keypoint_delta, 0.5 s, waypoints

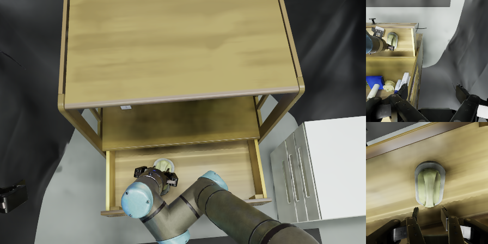R -73 1031 203, 10 90 42, -97 1 22, 43. L -349 596 87, -3 89 46, -100 0 -7, 87. Camera 1170, 0 94 34, 100 0 0

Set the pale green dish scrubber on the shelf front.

R502550497500501503491499503
